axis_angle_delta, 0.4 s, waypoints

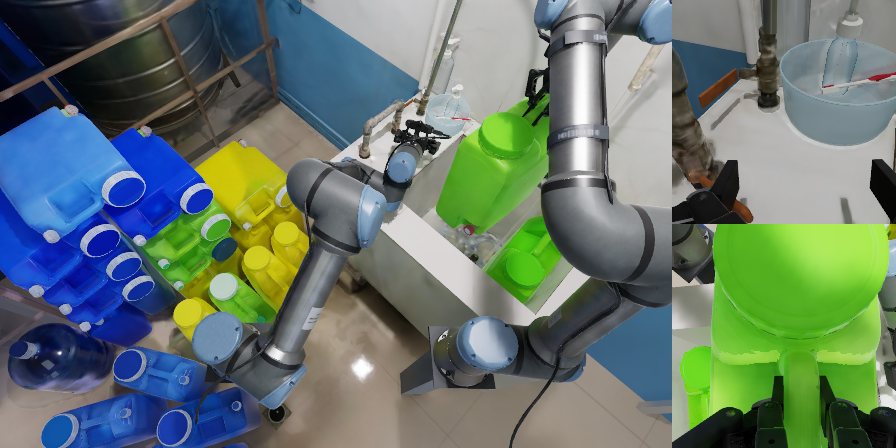R 471 -413 419, -25 31 -92, 77 63 0, 23. L 715 -239 79, 82 -33 -46, -38 -93 0, 88. Camera -165 23 1082, 46 2 -89, 2 -100 -1

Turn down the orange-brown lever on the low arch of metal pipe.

right position: 0.0 0.0 0.0; gripper: 0.0
left position: -0.3 0.1 -0.6; rotation: 0.54 0.83 -0.12 0.6; gripper: 8.7
